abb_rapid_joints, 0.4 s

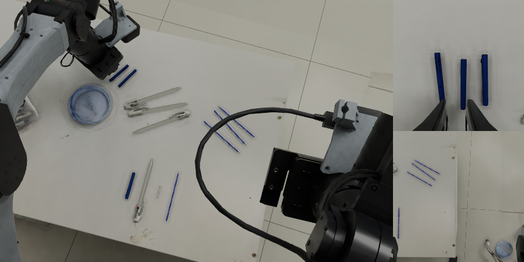R joints -12 77 99 -85 -7 -10, 274 -232 315, 48 2 -88, 0 -100 -2, 98. L joints 0 130 107 -55 7 30, 491 171 48, 21 -12 -97, -51 -86 -1, 18. Camera 134 -104 812, 31 7 -95, 22 -97 0
T_ROB_R: MoveAbsJ [-12.5,76.9,99.2,-84.5,-7.0,-10.4], vmax, fine, tool0;
T_ROB_R: g_MoveTo 98.2;
T_ROB_L: MoveAbsJ [0.3,130.2,107.2,-54.7,6.6,30.2], vmax, fine, tool0;
T_ROB_L: g_MoveTo 17.9;

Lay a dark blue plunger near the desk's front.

T_ROB_L: MoveAbsJ [-0.1,131.5,108.6,-55.5,6.9,30.4], vmax, fine, tool0;
T_ROB_L: g_MoveTo 17.6;
